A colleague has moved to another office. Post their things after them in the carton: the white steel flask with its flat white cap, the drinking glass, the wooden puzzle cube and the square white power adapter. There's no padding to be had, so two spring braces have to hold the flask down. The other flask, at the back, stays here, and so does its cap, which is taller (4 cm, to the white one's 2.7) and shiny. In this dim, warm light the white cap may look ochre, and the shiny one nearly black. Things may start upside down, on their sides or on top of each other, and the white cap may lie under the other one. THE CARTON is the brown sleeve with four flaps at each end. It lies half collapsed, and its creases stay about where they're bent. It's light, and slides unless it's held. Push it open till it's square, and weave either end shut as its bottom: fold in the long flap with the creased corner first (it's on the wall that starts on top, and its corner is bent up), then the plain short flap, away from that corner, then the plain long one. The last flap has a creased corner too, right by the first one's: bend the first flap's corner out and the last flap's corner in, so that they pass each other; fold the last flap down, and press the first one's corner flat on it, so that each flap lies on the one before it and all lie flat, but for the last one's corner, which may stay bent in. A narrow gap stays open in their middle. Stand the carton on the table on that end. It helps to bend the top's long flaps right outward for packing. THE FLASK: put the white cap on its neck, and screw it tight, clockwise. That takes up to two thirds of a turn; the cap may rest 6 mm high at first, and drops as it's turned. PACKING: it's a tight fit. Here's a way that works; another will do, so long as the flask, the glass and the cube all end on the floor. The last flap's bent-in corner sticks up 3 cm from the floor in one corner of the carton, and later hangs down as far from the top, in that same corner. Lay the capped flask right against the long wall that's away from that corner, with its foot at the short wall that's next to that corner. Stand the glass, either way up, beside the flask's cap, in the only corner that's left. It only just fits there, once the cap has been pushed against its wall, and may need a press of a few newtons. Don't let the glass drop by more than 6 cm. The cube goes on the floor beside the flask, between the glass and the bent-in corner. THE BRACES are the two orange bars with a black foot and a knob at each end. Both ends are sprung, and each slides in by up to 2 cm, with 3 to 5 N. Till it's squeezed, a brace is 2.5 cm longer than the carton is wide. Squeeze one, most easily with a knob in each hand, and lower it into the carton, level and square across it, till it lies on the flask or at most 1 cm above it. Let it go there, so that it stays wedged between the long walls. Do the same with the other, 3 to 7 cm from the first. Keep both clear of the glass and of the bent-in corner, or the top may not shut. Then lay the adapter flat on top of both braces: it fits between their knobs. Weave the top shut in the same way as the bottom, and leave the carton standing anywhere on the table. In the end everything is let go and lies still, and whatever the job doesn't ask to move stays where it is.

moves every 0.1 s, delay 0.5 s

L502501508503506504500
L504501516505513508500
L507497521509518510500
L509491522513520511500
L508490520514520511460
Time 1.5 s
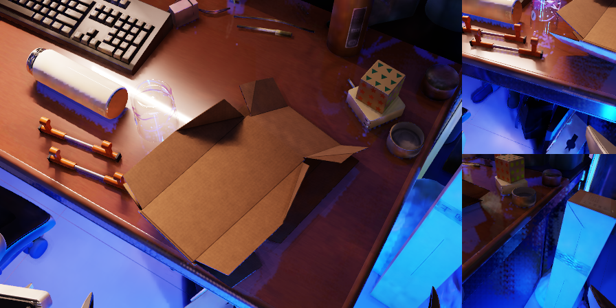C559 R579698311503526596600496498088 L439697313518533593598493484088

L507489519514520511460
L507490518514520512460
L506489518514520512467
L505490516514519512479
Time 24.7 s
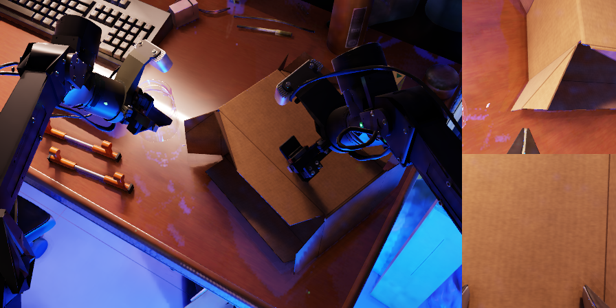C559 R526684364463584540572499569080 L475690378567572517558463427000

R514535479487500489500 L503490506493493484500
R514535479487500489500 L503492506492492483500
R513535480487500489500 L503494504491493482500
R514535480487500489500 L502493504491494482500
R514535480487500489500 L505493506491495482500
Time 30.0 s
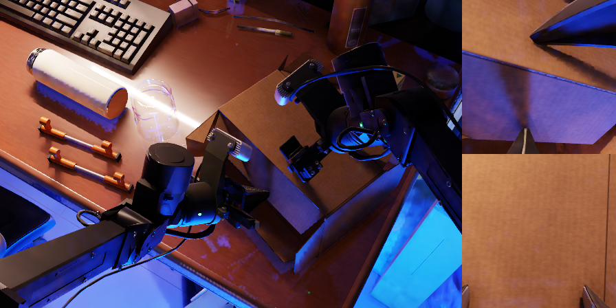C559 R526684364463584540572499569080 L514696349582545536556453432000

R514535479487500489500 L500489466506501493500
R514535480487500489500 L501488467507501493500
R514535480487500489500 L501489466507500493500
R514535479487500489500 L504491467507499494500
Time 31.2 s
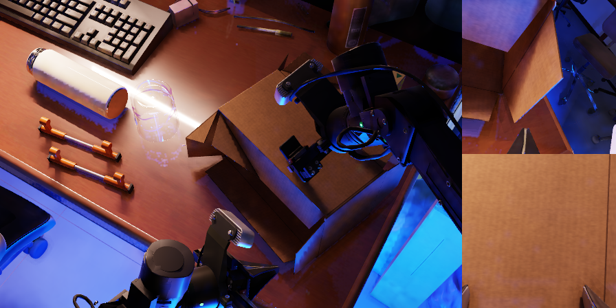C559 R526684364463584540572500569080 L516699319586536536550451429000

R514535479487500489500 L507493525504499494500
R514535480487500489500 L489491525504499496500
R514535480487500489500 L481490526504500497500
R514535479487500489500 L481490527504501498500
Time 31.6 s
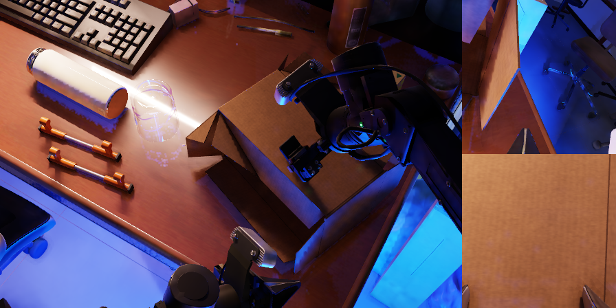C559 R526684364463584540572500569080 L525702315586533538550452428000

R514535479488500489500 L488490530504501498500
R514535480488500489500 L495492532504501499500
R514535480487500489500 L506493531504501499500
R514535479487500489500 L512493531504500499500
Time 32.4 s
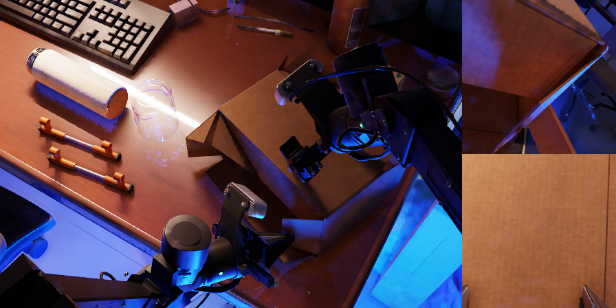C559 R526684364463584540572499569080 L523702334588528539548449429000

R514535480487500489500 L464498502511496510500
R514535479487500489500 L465502502512497511500
R514535479487500489500 L468506502512499511500
R514535479487500489500 L471508503511499510500
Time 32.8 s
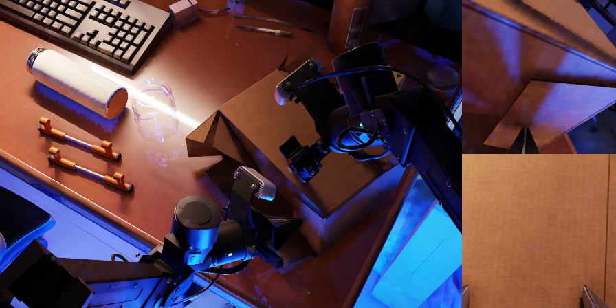C559 R526684364463584540572499569080 L525702339588529539548450428000

R514535480487500489500 L479503503509500507500
R514535479487500489500 L484501504509500506500
R514535479487500489500 L487501505508500506500
R514535479487500489500 L489501505508500506500
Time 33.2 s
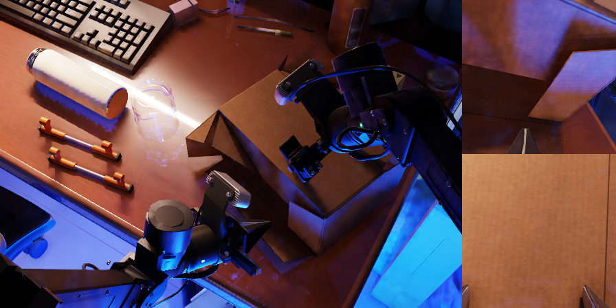C559 R526684364463584540572499569080 L512705340581536545557463427000

R514535479487500489500 L491500505507501505500
R514535479487500489500 L492499505507501503500
R514535479487500489500 L493499504506501503500
R514535480487500489500 L494499503506501502500
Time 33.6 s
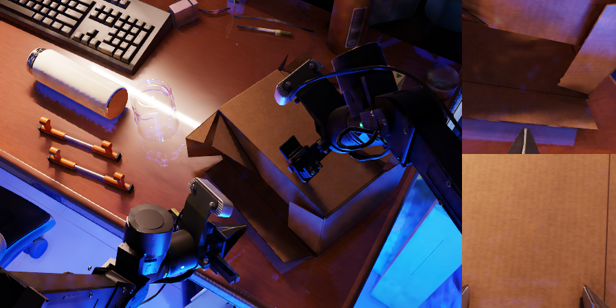C559 R526684364463584540572499569080 L504709340577541549561474425000

R514535480487500489500 L495499504506501502500
R514535479487500489500 L495499504506501503500
R514535479487500489500 L497496504506501502500
R514535480487500489500 L499495503505500500500
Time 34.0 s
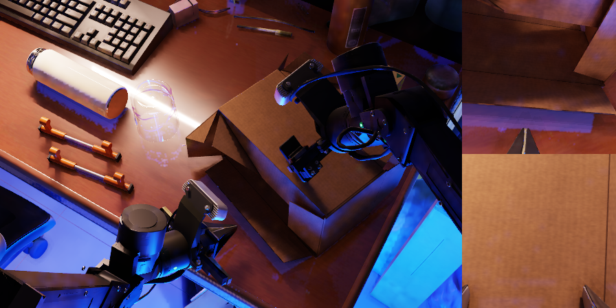C559 R526684364463584540572499569080 L500712341575544550562480424000

R514535479487500489500 L499495503504500500500
R514535479487500489500 L500494503504500499500
R514535479487500489500 L501494503503500499500
R514535480487500489500 L501494503503500499500
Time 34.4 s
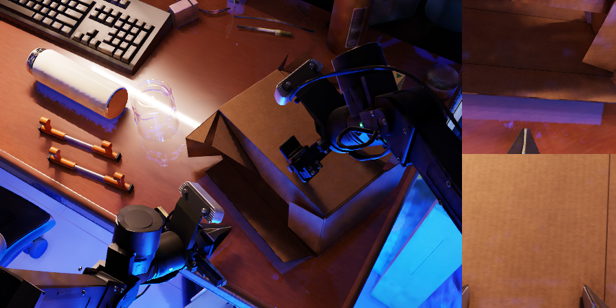C559 R526684364463584540572499569080 L498713342573545551563485423000

R514535479487500489500 L500494503504500500500
R514535479487500489500 L500494503504500500500
R514535479487500489500 L501494503504500500500
R514535479487500489500 L501494503503501499500
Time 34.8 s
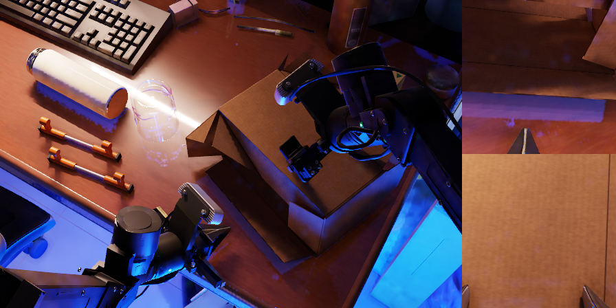C559 R526684364463584540572500569080 L498714342573545551563485423000

R514535479487500489500 L501494503503501499500
R514535479487500489500 L501494502503501499500
R514535480487500489500 L501494502503501499500
R514535480487500489500 L501494502503501499500
R514535479487500489500 L501494502503501499500
R514535479487500489500 L501494502503501500500
R514535479487500489500 L501494502503501500500
R514535479487500489500 L501495502503500500500
R514535479487500489500 L501495502503500499500
R514535480487500489500 L501494502503500499500
R514535480487500489500 L501494502503500499500
R514535479487500489500 L501495502
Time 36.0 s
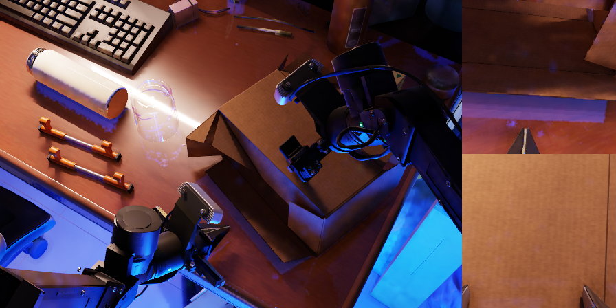C559 R526684364463584540572500569080 L498713342573545551563486424000

R514535479487500489500 L501495502
R514535479487500489500 L501495502
R514535479487500489500 L501495502
R515536477487500489500 L501504510507500504500
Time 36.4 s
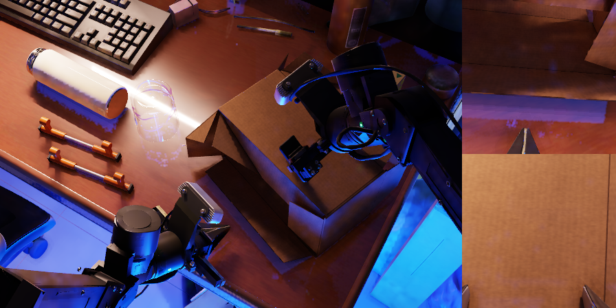C559 R526684364463584540572500569080 L498713342573545552563486423000

R517536475487500489500 L500515519510500509500
R518537474487500489500 L504515521509499509500
R520537472486500488500 L509507518506500506500
R518537474486500488500 L514499517504500502500
R517537475486499488500 L516499515
R514536479486499488500 L514493510
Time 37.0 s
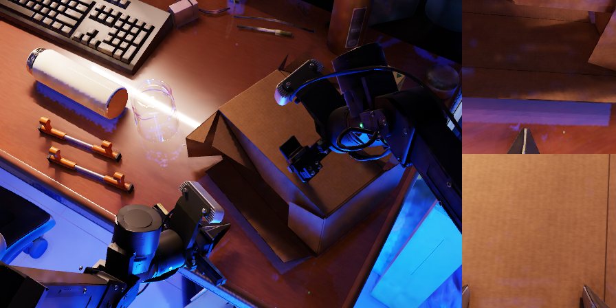C559 R526684364462583540572499569080 L498715344572544553563490423000

R513534481486499488500 L513486506
R513535481486499488500 L514481508
R513535481487499488500 L516478511
R513535481488499489500 L517483513
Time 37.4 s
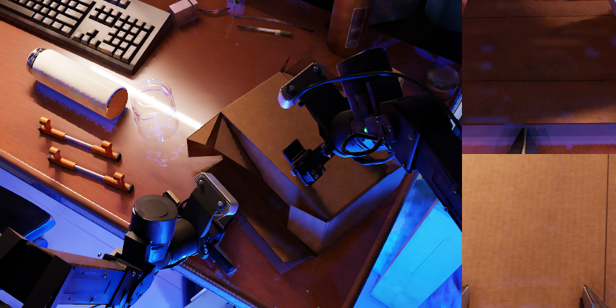C559 R527684363462583541573499569080 L502717351569545557564499423000

R513535480488499489500 L519484515
R513534481489499489500 L514489511
R513534481488499489500 L508492506
R513534481488499489500 L492489497503500498500
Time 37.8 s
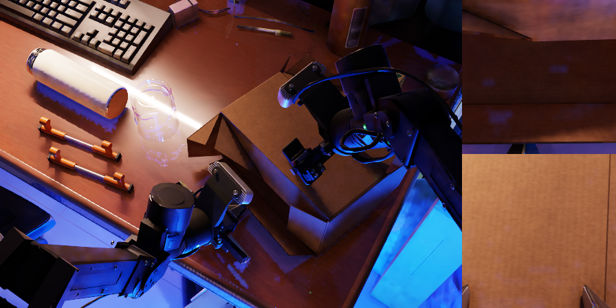C559 R527684363463584539573500569080 L506715354568547556564500423000

R513535480488499489500 L480486490503499497500
R513535480488499489500 L471479493503498496500
R513534481488499489500 L468475502503497495500
R513534481488499489500 L474478505503497496500
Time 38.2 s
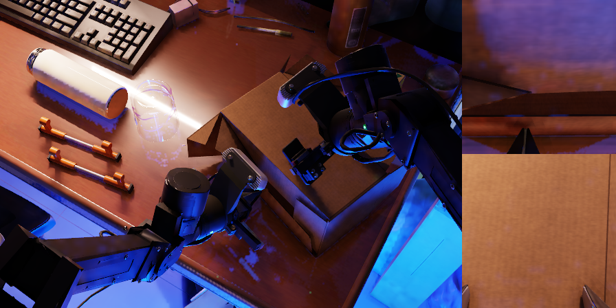C559 R527684363463584539573500569080 L511712357568548556564499423000

R513535480488499489500 L474482508502498497500
R513535480488499489500 L471485511
R513534481488499489500 L466485514501499499500
R513534481488499489500 L479491509
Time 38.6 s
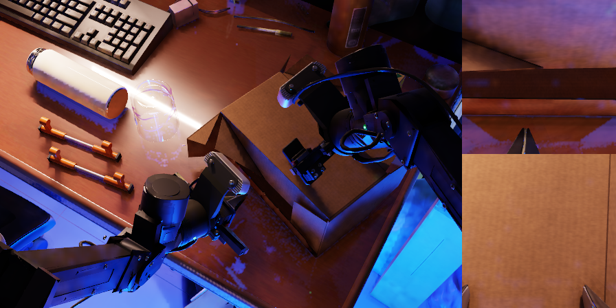C559 R527684363463584539573500569080 L503708355568545558565499424000

R513535480488499489500 L482492512502500500500
R513535480488499489500 L478493517
R513534481488499489500 L469493523502500499500
R513534481488499489500 L480498514
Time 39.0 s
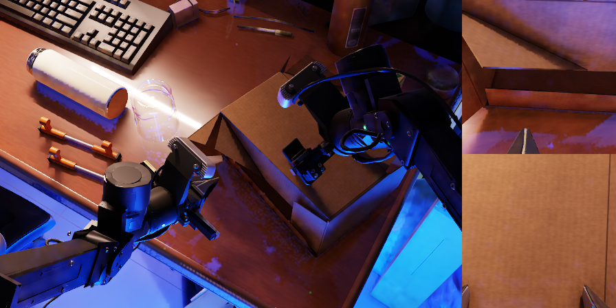C559 R527684363463584539573500569080 L492702359567541562568497427000

R513535480488499489500 L486501516502501499500
R513535480488500489500 L488502521503502499500
R513534481488500489500 L487501520503501499500
R513534481488499488500 L494502518505501498500
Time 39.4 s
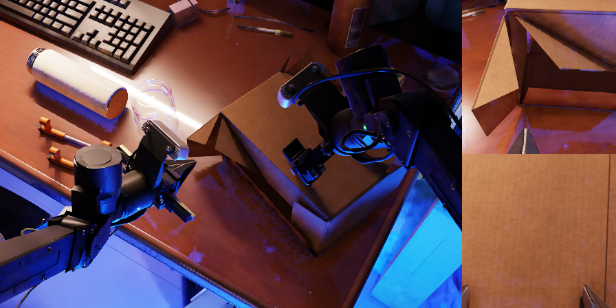C559 R527684363463584540573500569080 L483698365566539564570498428000

R513535480488499488500 L501503517506501497500
R513535480488500489500 L502504516505501497500
R513535481488500489500 L503501513505501497500
R513534481488500489500 L505500510504501497500
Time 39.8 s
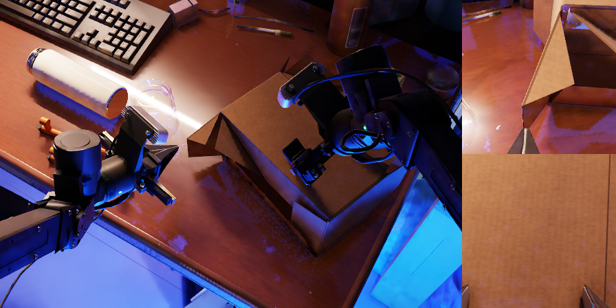C559 R527684363463584540573500569080 L476700373567538564570497429000

R513535480488500488500 L506501507504501497500
R513535480488499488500 L506500506503501498500
R513535481488500488500 L506500506503501498500
R513535481488500488500 L506500506503501498500
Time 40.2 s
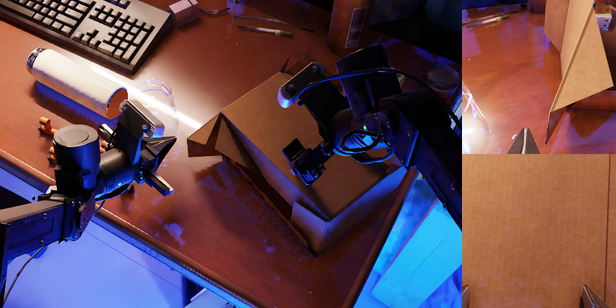C559 R527684363463584540573500569080 L476702378568533566570499428000

R513535481488500489500 L506501506503501498500
R513535480488500489500 L504499504503501498500
R513534480488499489500 L502497502
R513534481488500488500 L502496500
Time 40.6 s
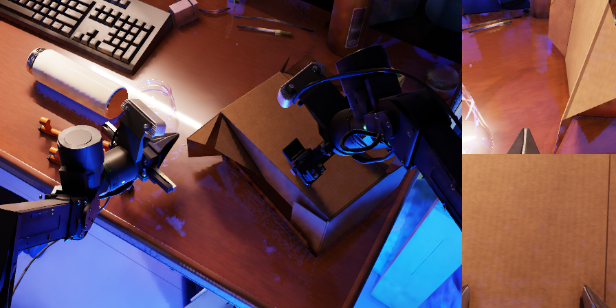C559 R527684363463584540573500569080 L477704381568530567570499428000

R513535480488500488500 L502497500
R513535480488500488500 L502498500
R513535481488500489500 L501498500
R514535480488500488500 L501498500
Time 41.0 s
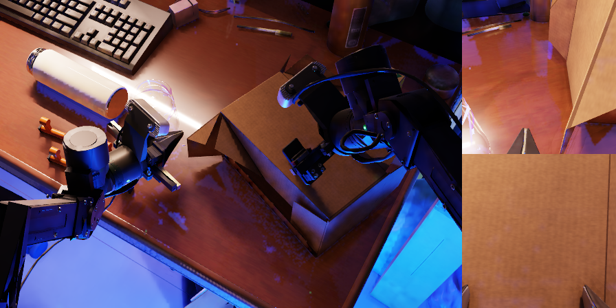C559 R527684363462584540573500569080 L478705383569527567570500428000

R513535480488500488500 L502498500
R513534481488500489500 L502499499
R513535481488500488500 L501498500
R513535480488499488500 L501498500
R513535480488500488500 L502498500
R513535480488500489500 L502499500
R513535480488500488500 L501498500
R513534481488500488500 L501498500
R514535480487500488500 L502498500
R513535480488500488500 L502498500
R513535480488500489500 L502498500
R513535481488500489500 L501498500
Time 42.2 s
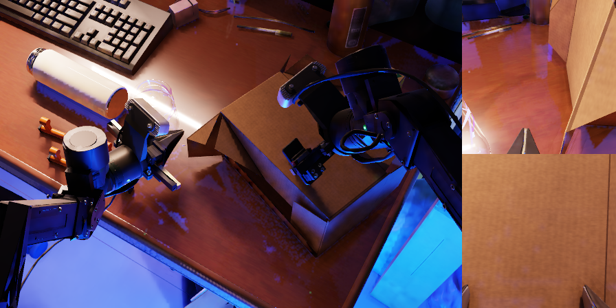C559 R527684363462584540573500569080 L478705383569526567570500428000

R513534481488500489500 L501498500
R513535480488500489500 L501498500
R513535480488500488500 L501498500
R513534481488499488500 L501498500
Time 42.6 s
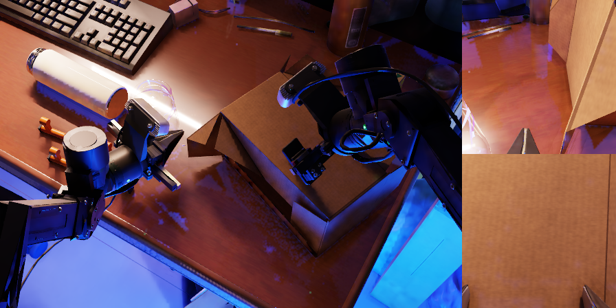C559 R527684363463584540573500569080 L478705383569526567570500428000

R513535480487500488500
R513535480488500489500
R513535480488500489500
R513534481488500489500
R513535480488500488500
